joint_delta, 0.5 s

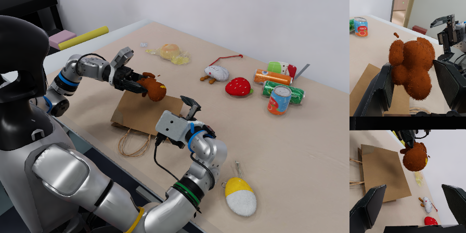R joints -32 -52 2 11 28 -36 69, 301 -121 170, 34 93 -13, 60 -11 79, 81. L joints -46 31 1 -17 -59 64 -24, 318 2 178, 39 -91 -12, -87 -40 27, 48. Camera -70 -476 640, 53 50 -69, 69 -72 0

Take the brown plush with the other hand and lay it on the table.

R519485467569555444572501 L630606742410382631617457
